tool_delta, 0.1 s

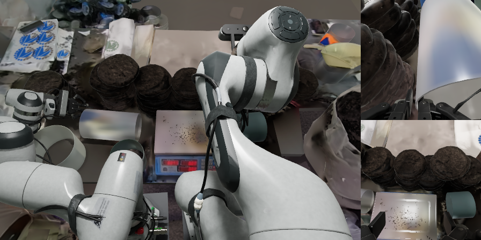R 165 528 469, -4 89 46, 100 2 4, 89. L -456 984 631, 79 58 21, -7 42 -91, 13. Camera 1092, 2 87 50, 100 -3 0

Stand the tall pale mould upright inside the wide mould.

L501501500499500499487
